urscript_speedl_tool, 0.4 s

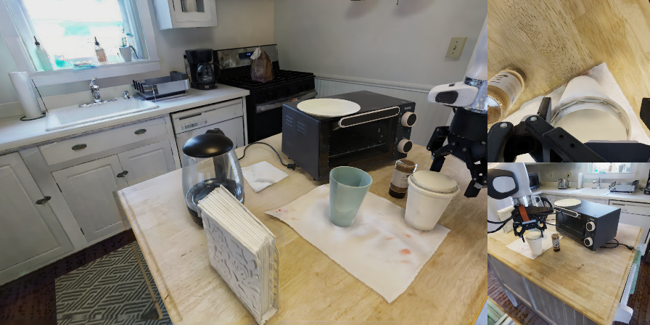R 426 308 424, 0 100 1, 6 1 -100, 88. Camera 422, -3 48 88, 100 6 0

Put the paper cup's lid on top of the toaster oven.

speedl(in_tool([0.000, 0.000, 0.000, 0.00, -0.01, 0.01]), a=5)
rq_move(0)
